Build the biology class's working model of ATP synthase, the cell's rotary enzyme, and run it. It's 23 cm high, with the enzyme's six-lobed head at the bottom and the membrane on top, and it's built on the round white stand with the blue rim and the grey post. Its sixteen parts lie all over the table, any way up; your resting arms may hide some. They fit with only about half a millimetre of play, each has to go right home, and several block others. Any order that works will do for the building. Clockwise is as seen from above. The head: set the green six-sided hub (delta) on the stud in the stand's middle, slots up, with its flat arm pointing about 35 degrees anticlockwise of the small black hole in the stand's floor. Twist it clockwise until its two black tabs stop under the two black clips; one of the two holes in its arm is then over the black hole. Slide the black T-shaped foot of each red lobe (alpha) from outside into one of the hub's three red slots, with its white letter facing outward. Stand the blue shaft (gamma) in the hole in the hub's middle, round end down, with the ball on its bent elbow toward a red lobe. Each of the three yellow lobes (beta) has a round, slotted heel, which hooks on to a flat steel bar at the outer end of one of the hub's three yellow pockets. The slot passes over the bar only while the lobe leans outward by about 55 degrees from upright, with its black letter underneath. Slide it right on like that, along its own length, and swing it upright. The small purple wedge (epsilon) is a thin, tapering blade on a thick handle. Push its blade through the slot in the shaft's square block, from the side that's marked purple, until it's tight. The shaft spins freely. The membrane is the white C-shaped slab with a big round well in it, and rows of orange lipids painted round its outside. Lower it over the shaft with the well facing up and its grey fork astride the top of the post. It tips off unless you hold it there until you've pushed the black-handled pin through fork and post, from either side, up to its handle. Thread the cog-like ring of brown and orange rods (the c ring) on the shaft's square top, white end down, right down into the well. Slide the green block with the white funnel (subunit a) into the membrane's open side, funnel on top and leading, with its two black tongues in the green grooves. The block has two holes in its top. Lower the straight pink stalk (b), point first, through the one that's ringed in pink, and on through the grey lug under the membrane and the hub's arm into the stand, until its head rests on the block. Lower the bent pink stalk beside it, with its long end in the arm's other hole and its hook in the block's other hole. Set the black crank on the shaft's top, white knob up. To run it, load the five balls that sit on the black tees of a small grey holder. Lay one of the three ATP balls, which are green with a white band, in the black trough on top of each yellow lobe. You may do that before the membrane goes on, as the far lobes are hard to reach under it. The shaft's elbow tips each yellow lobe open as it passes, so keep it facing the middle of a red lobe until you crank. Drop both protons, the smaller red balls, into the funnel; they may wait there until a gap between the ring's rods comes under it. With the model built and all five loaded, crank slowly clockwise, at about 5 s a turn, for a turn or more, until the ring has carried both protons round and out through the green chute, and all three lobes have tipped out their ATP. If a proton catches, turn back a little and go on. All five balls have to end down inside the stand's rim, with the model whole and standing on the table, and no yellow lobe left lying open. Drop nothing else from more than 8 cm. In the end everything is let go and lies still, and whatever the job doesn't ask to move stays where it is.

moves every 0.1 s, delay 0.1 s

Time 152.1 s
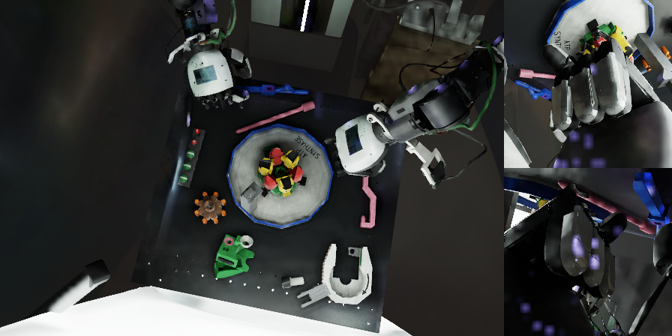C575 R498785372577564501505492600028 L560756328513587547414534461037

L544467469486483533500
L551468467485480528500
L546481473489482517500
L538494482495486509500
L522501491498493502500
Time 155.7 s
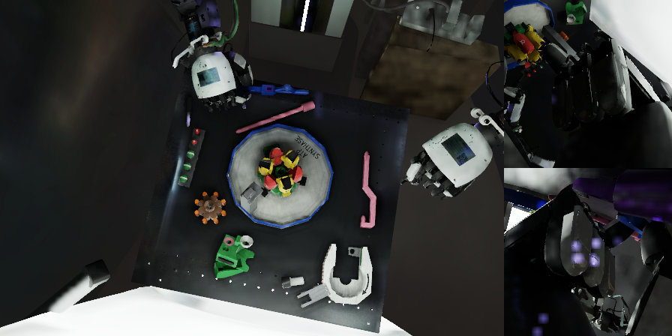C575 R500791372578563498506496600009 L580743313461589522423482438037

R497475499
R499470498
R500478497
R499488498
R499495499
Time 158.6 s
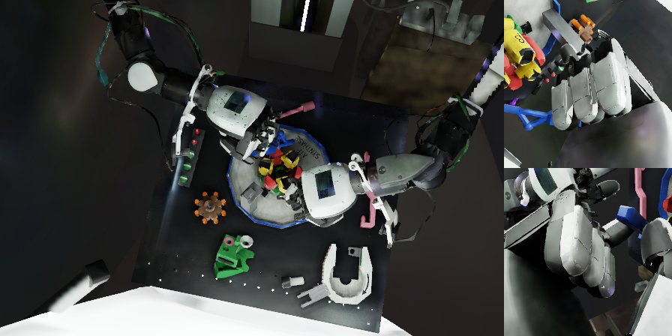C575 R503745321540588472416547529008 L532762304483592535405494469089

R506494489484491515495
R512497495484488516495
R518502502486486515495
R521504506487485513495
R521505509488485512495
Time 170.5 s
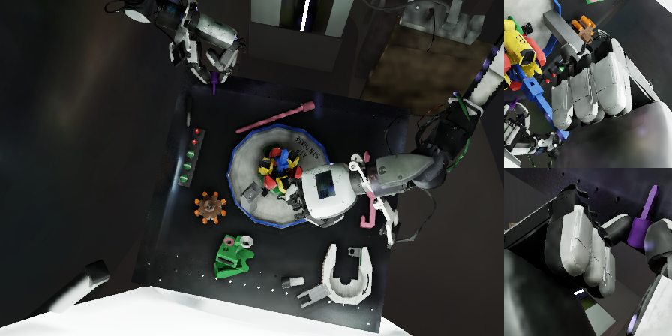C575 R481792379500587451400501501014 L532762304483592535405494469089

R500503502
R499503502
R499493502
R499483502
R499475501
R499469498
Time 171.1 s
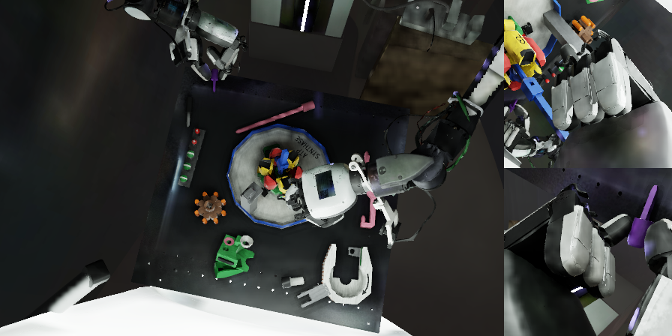C575 R481790380499589455400499501014 L532762304483592535405494469089

R498477496
R498487496
R499494497
R500496498
R501496499
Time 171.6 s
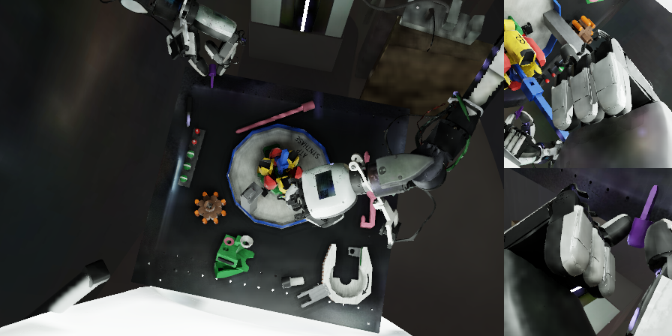C575 R480784380498589454400498501014 L532762304483592535405494469089

R501496499
R501497499
R501498499
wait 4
R505498493500499500490 L499500504504496501500
R511495486500497500490 L498500508507492502500
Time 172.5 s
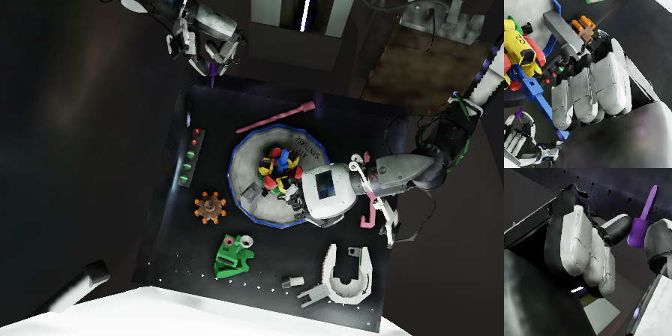C575 R481783380499589454400499501014 L532762304482592536406495468089

R519490473498495500490 L497500514513485503500
R523487465496494500490 L497500520517480504500
R526483457495494500490 L498500521517478505500
R527483454495494500490 L499499521517478505500
R532481449493492500490 L500499516513483503500
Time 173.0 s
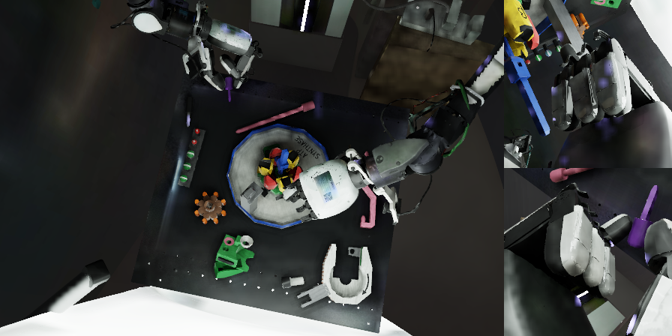C575 R492778366504589455400500491014 L529762313460575553422503437090

R536481447493491500490 L501499511508488502500
R538480446493491499490 L501500506503494501500
R540480447494491499490 L502500503
R537483455495491499490 L502500500
R535485461496491498490
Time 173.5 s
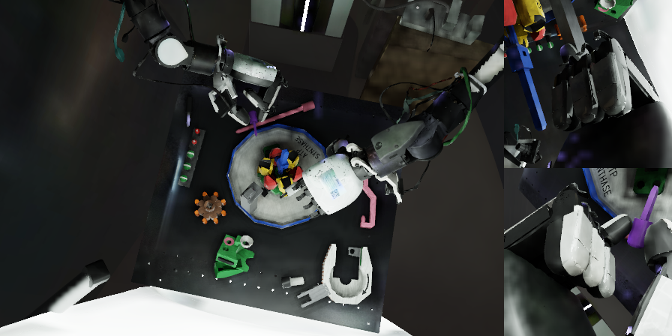C575 R504771345508587451402498481014 L530762316453570553429506430090

R527490474498493498490
R520494481498496499490
R512498491
R506499496
R502500499
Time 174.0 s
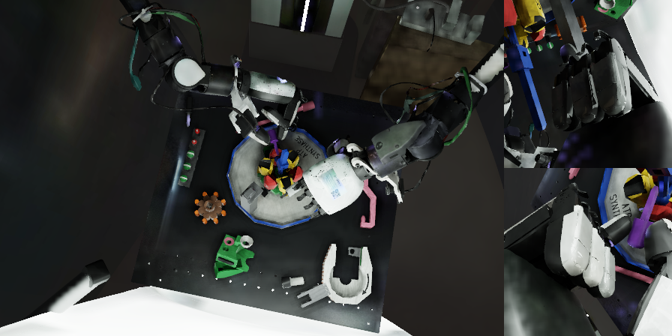C575 R512768336513585449404499474013 L530762316453570553429506430090

hold
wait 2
R500501497500498500490
R500501495500495500490
R500501494500494500490
R501500494500494500490
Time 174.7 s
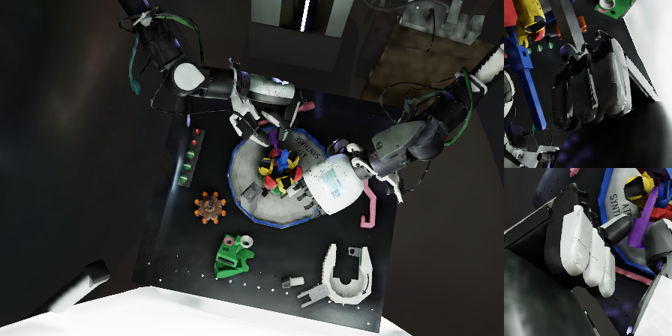C575 R512768334515585450405499469013 L530762316453570553429506430090

R503500494500496500490
R503500494
R504500494
R503500494
R503500494
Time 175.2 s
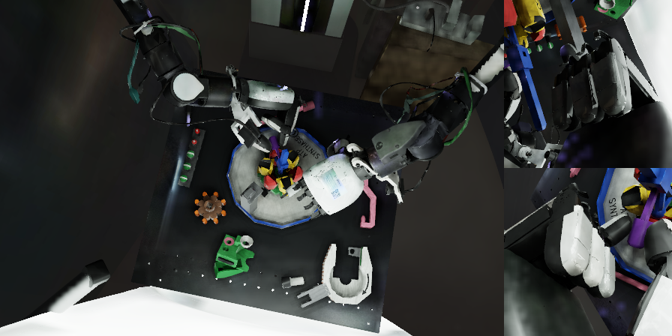C575 R513768332517585451406499466013 L530762316453570553429506430090

R503500494
R503500494
R503500494
R503500494
R503500494
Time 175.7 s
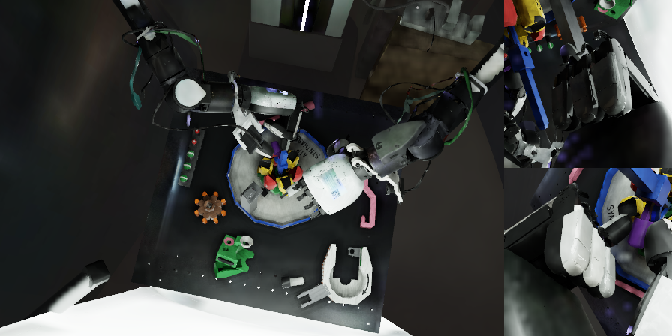C575 R514768329517585451406499466013 L530762316453570553429506430090

R503500494
R503500494
R503500494
R503501493
R500500500
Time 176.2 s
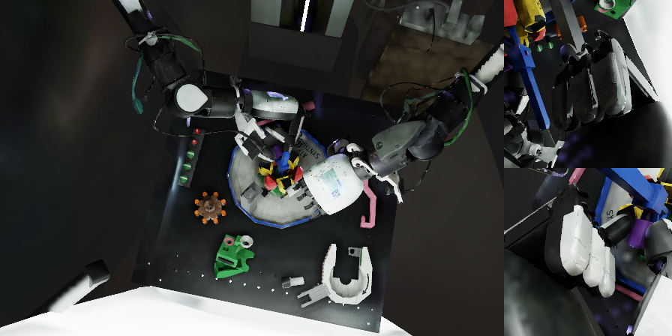C575 R515768327518586452406500465013 L530762316453570553429506430090

R500500500500500500490
hold
hold
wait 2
R500500500500500500517
R500500500500500500517
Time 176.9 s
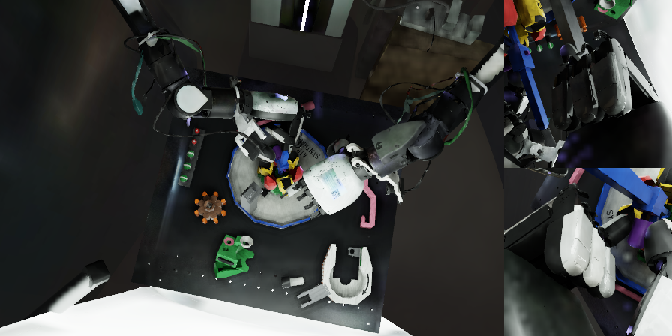C575 R515768327518586452406500465013 L530762316453570553429506430090

R500500500500500500513
R500500500500500500508
R500500500500500500506
R500500500500500500506
R500500500500500500505
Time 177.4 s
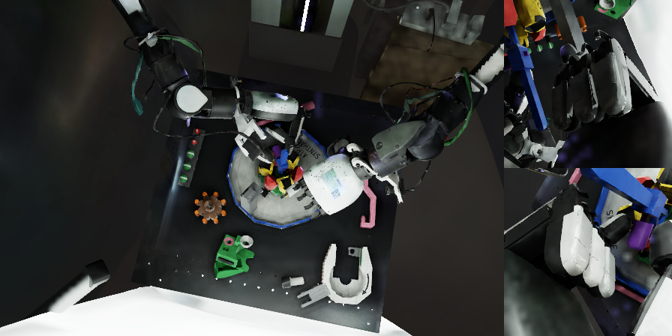C575 R515768327518586452406500465020 L530762316453570553429506430090

R500500500500500500505
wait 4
R499495502 L502489504501499503478
R498490505 L504477508503498507478
R496482511 L514477520517494509484
R494477516 L523483529530490509495
R495461516498504492500 L521492530535491506500
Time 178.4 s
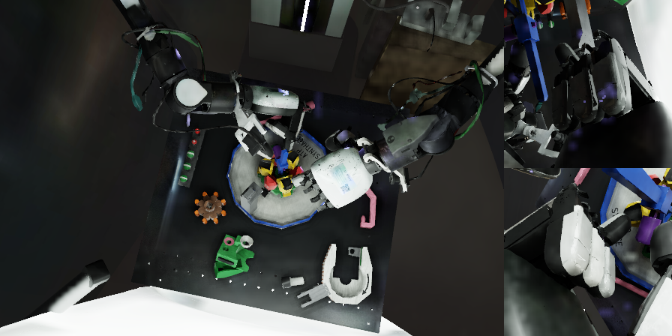C575 R515763330518586452406500465021 L532754324441551563434515427072

R497448513496507485500 L514497527536492504500
R493440497493512481500 L506498523537493503500
R488439483491516481500 L502497519537492503500
R481441473491519481500 L499495514536492502500
R477443470492520482500 L497493512536492502500
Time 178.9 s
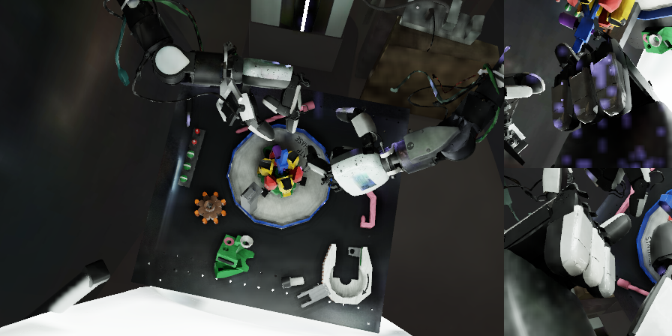C575 R514738329531574440405522478021 L536751334429505570442552437072

R471448470493520483500 L495491509535493501500
R467450470493520483500 L493491508536493501500
R459455470496522484500 L490491505536494500500
R454459471498523484500 L488493504537495499500
R447465473499524485500 L487495501538495498500
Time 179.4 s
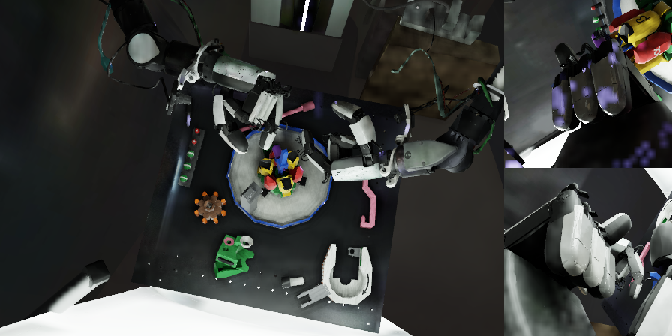C575 R501714314526557422412547505021 L533744337420464548447580472072

R443471476501524485500 L486496500540494497500
R437479479504524485500 L487500496540494495500
R433485482506524485500 L488502494540494494500
R430496487509525485500 L489507492540494493500
R429505492512524485500 L490511492540495492500
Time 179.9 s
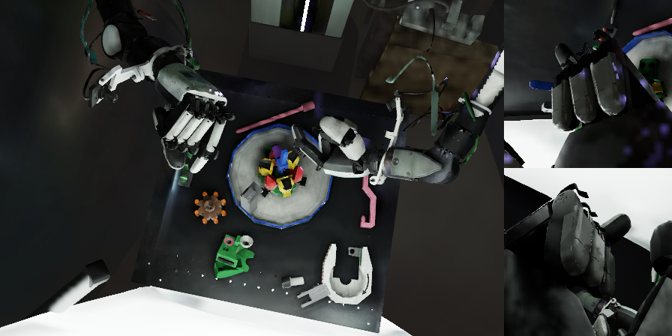C575 R474702303508556417434565538021 L528742333413451503454585526072

R433518500516522485500 L490517492540496490500
R433525505518521485500 L490520493540496489500
R442534514521517483500 L491523495539496488500
R447539519523515483500 L491525497539497487500
R459547529526510484500 L491527501539499487500
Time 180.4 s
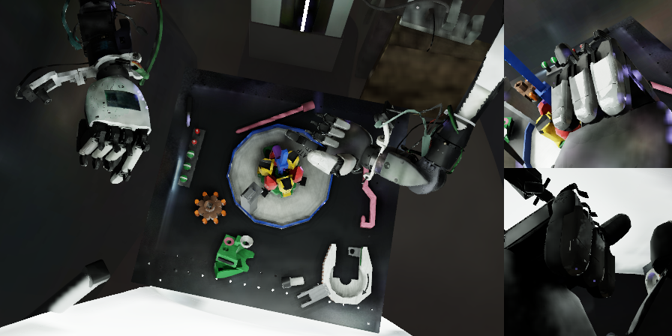C575 R446712304500577436469561573021 L524750328408482467462557573072

R468554536529507484500 L490528504538500487500
R483554544529501483500 L491531507527501490500
R496550548528497479500 L493531507516501493500
R507541553525491479500 L495521505508501495500
R513535556524487481500 L497510503503501498500
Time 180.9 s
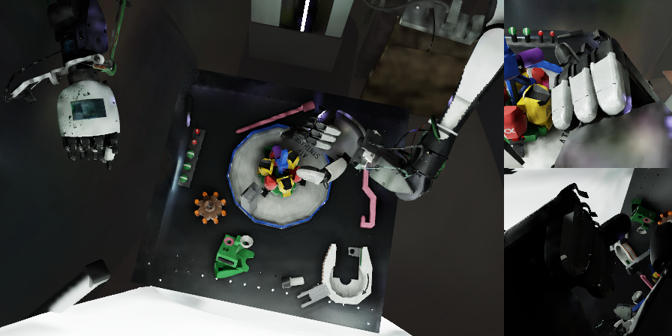C575 R438735322522595476482528594021 L521763329408516464468524592072

R521523556519482480500 L498502502
R525513554513477482500
R518505528504481489500 L498500501
R506502503497486498500 L498500501
R500501494497494501500
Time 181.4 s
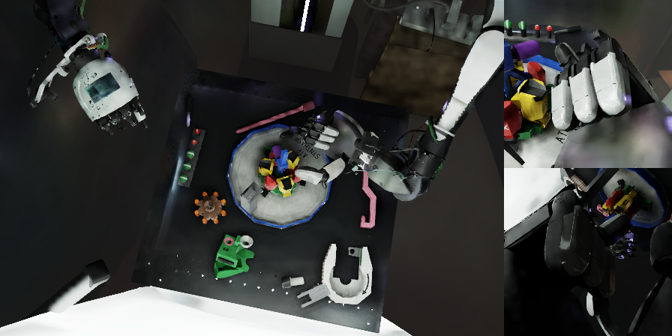C575 R447743342545589506457516589021 L521765329408517464469523592072

R503500497
R503500500
hold
hold
hold
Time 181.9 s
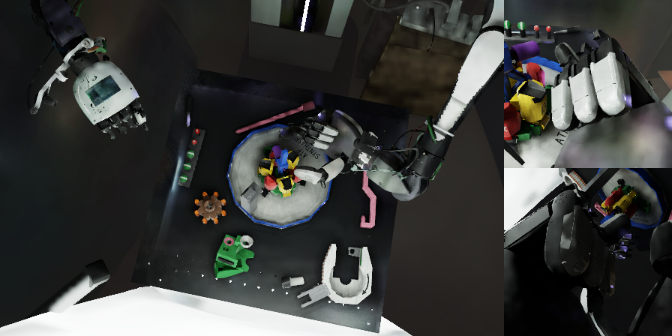C575 R448743340544590506454517587021 L521765329408517465469522592072

L496501499
L492501498500501500500
L492501498
L492501499499502500500
L493501499
L493501498
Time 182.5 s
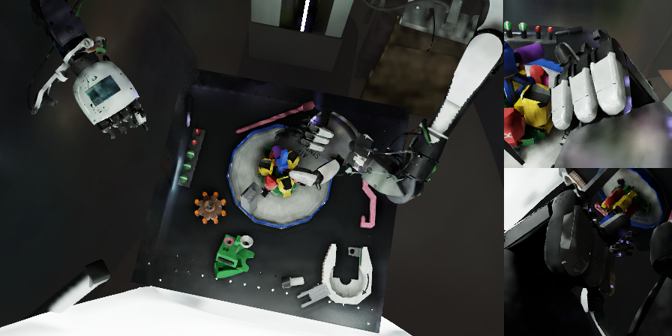C575 R448743340544589506454517587021 L518765329408517466470523593072

L493500498500501500500
L493501499
L494500499
L496500500
L498500500500501499463
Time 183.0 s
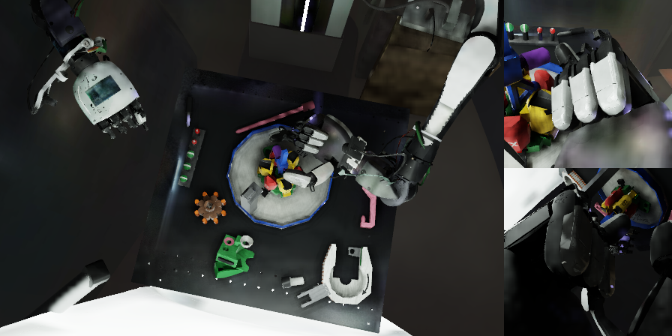C575 R448743340544589506454517587021 L516766328407517466471523593072

L499500500500501499463
L500499499500500500473
L500500500500500500490
L500500501499501500492
L500500501499501500492
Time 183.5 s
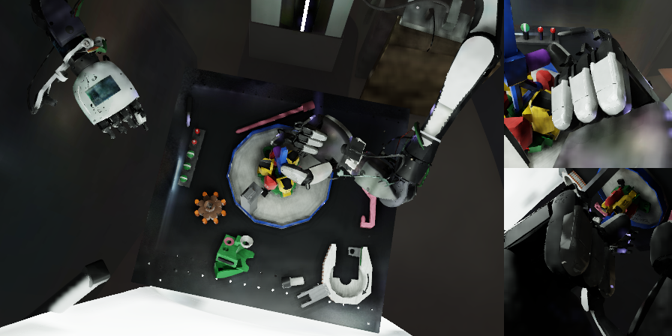C575 R448743340544589506454517587021 L515766327408518467471523593045

L500500501500500500492
hold
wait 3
L500500500500500500528
L500500500500500500528
L500500500500500500521
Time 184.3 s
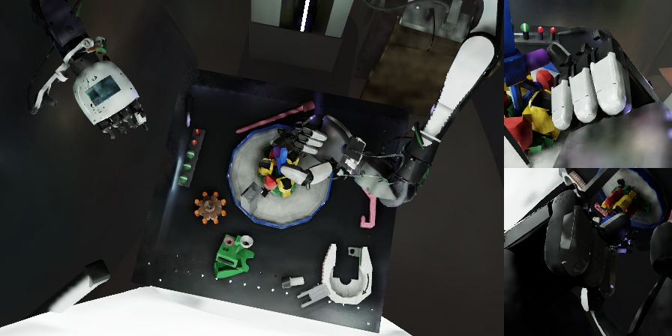C575 R448743340544589506454517587021 L515766328407518467471524593051

L500500499500500500512
L500500499500500500508
L500500499500500500506
L500500500500500500505
L500500500500500500505
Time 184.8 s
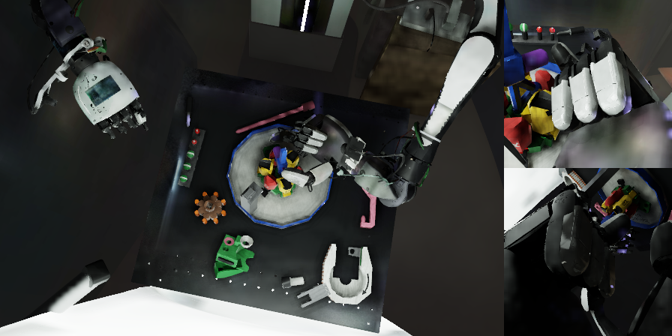C575 R448743340544589506454517587021 L515766328407518467472524593064

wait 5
R492508497502503504506 L505499502
R485515494505507508506 L509498503
R470524486507514515505 L515492504496500502500
R459528479507519521505 L521487502493500504500
R452523470502521525505 L521473499482501510500
R452515463496519527500 L518462495472502515500
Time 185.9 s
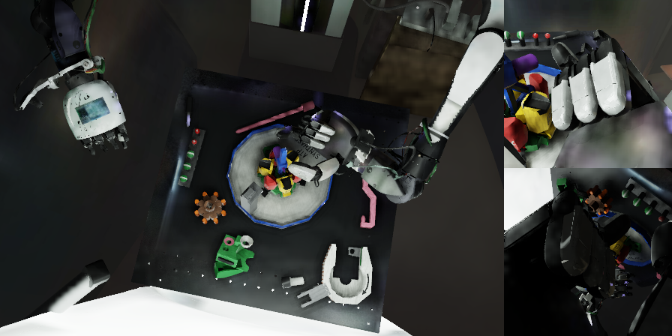C575 R435752336527596508472500596023 L519762330406509468472530591064

R463501454488513526500 L517457495466502518500
R472491447482507526500 L517455496465502519500
R497484444478497522500 L521461501464503517500
R515482444477488521500 L522464504463504517500
R537489454481481514500 L523468506463504516500
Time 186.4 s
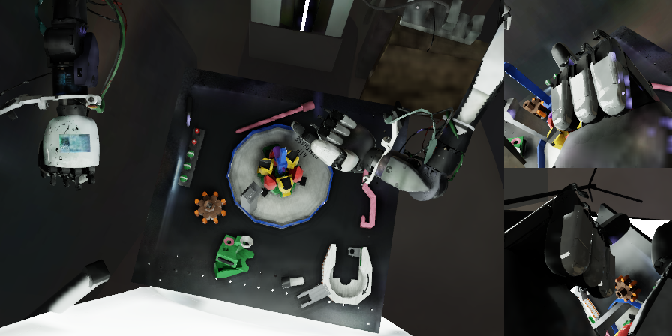C575 R420749312484596477484520597023 L528741332410459489461570560064

R535498472491483508500 L515481502478501509500
R541500475492477511500 L516484504478501509500
R550507480493471512500 L520485509468505511500
R562515486496467510500 L524483511462506513500
R564527499502467508500 L526487508462505512500
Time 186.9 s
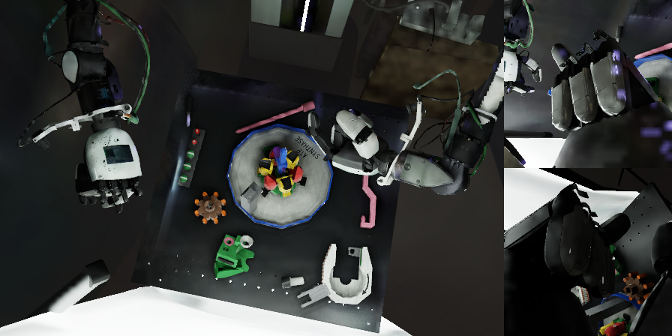C575 R437749302484590460452529583023 L536734336420444520450582528064

R560533508506469507500 L526492508462504511500
R548539518510471508500 L525498506461505510500
R541541524513473509500 L525501504461505509500
R532543530515475510500 L525505500461504507500
R525544534516477510500 L525507498460504506500
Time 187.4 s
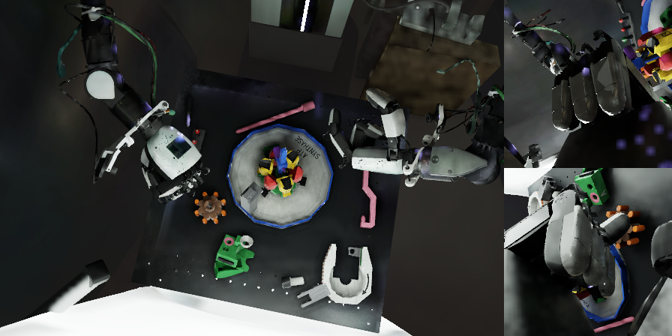C575 R462768311491595471414507550023 L548734341437464569434571476064

R517535529513483508500 L525509493460504504500
R510526521510488506500 L525510490460504504500
R505513510505494503500 L525511485460504502500
R501504503501498501500 L525511483460503501500
L525509478460502499500
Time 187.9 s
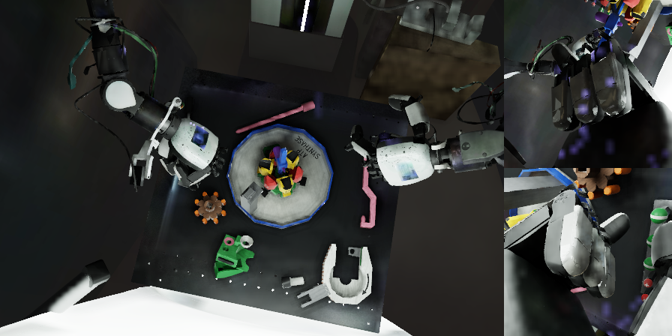C575 R467778320487598483406494534023 L558741336446513583426541446064

L526508475461502498500
L528505471460502497500
L529503469460501496500
L530499468461499494500
L531496468462498493500
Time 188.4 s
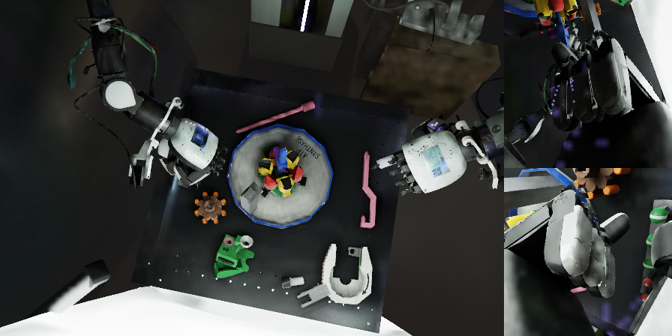C575 R467778320487598483406494534023 L570745322455569556422501437064

L526493475470498494500
L521493482479498496500
L512496491489499498500
L505498498497498500500
hold
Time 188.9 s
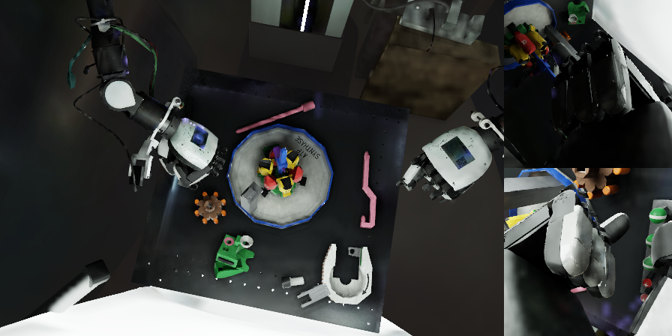C575 R467778320487598483406494534023 L580743312462589524422483439064

hold
hold
hold
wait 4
R499507498
R498512497
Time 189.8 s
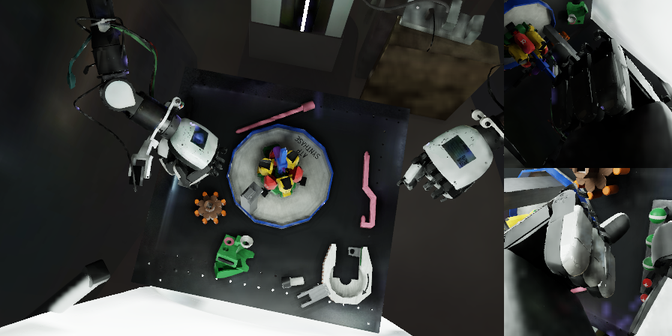C575 R467779320487598483406494534023 L580743312461589523423483439064

R498512499502500500500
R501511499
R502510499
R501510499
R501508499
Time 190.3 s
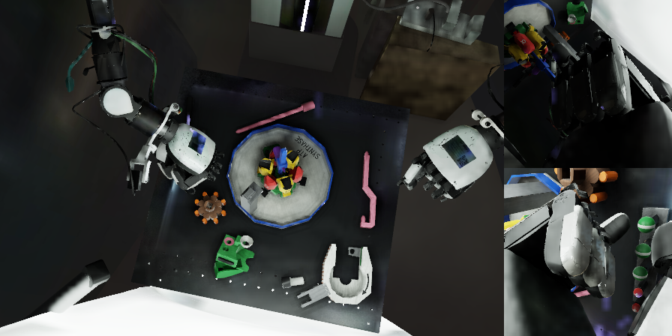C575 R465784319487598484406493534023 L580743312461589523423483439064

R501508499
R501508499
R501506500
R501504500
R502503499
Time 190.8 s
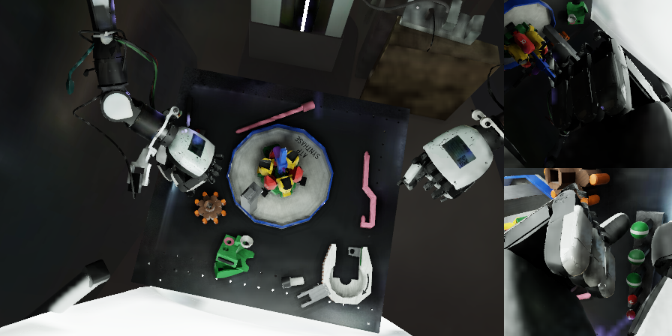C575 R465786319487598484406493534023 L580743312461589523423483439064

R501503499501500500491
R502502500501499500491
R502501500500499500494
hold
hold
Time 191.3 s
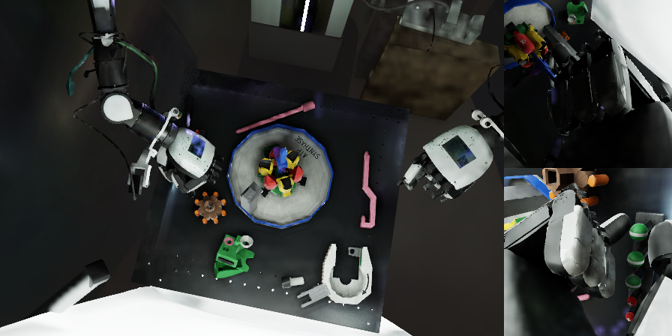C575 R465787319487598484406493534019 L580743312461589523423483439064

hold
hold
R501500500500500500483
R500500500500500500483
R500500500500500500490
R500500500500500500490
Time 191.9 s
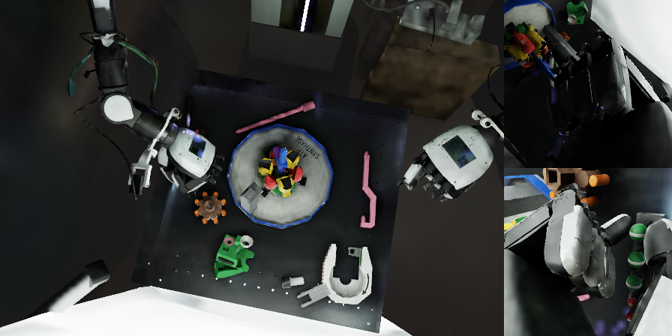C575 R465787319487598484406493534013 L580743312461589523423483439064

R500500500500500500490
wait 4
R500487500
R500475500
R500478499
R497488498
R497497500
R498499501
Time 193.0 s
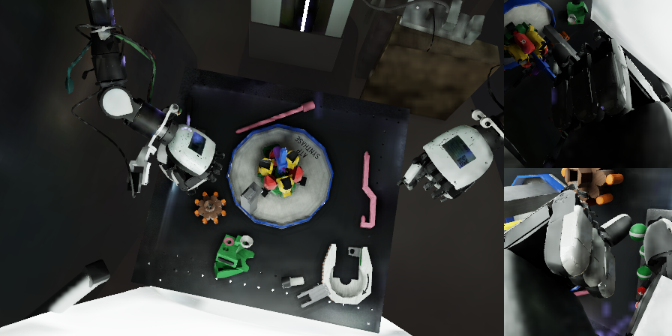C575 R465781318487598484406493534013 L580743312461589523423483439064

hold
hold
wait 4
R497490500498500499490
R495479500496499498490
R512471492496495496490
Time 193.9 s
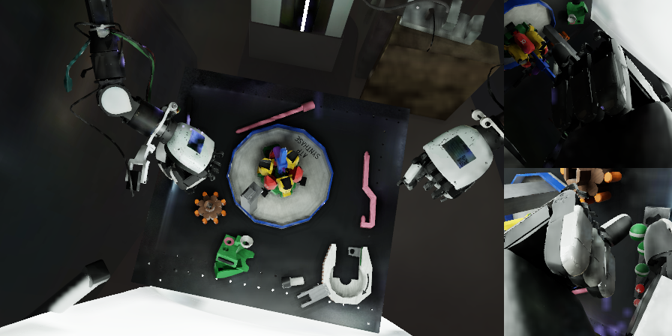C575 R465779319488598483406494533013 L580743312461589523423483439064

R530468484496491494490
R544461480495487493490
R550455482494486493490
R548453484494486494490
R544455485495487495490
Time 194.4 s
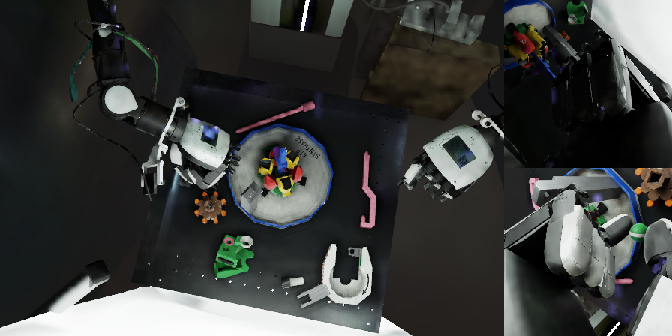C575 R479762313500597476402504518013 L580743312461589523423483439064

R545458487496486497490
R549460490497485498490
R559468495501482501490
R566475499504480504490
R562492496510483510490
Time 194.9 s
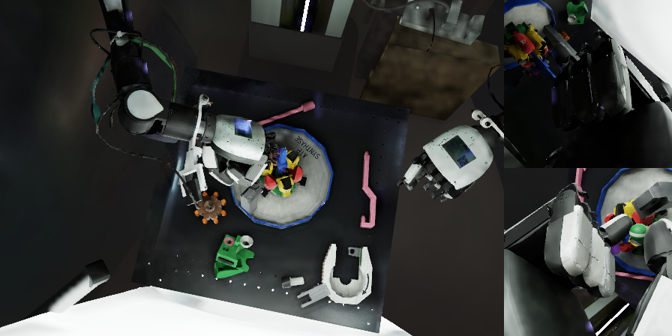C575 R498745309507597476400507496013 L580743312461589523423483439064

R555504493515488514490
R545514493518494515490
R539519497520498514490
R533534507522502513490
R528548515524504512490
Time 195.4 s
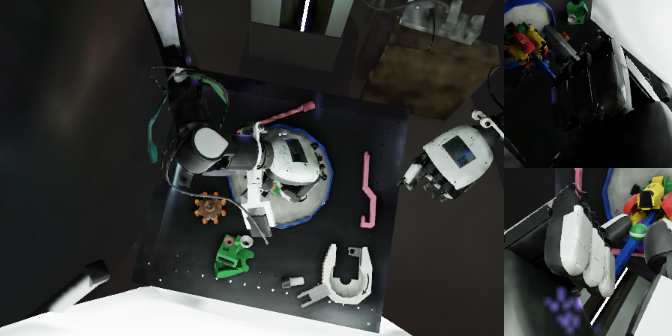C575 R514750308489599506401489488013 L580743312461589523423483439064

R520550518521505508490
R513543516517507505490
R508528511511506502490
R504516506507504501490
R503506502503502500490
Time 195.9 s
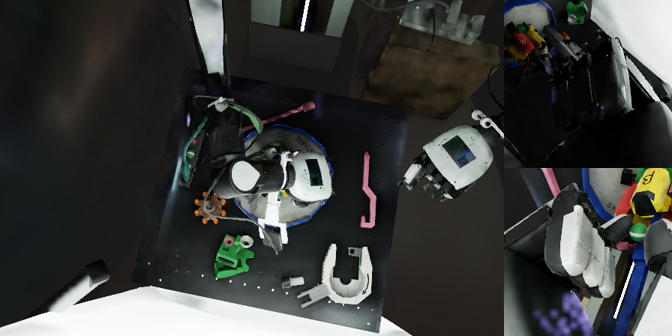C575 R518769314480591536402481494013 L580743312461589523423483439064

R503502501
R504500501
R503500500
hold
hold
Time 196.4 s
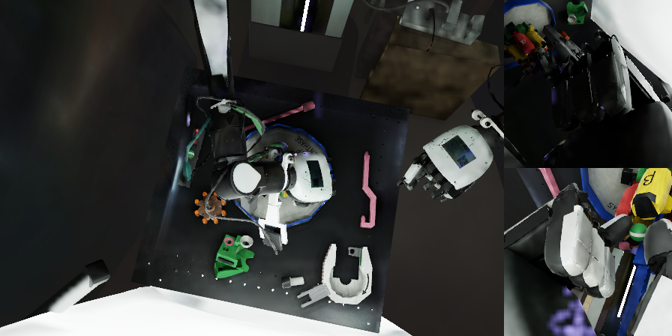C575 R519770315481590538402481495013 L580743312461589523423483439064

hold
hold
hold
hold
hold
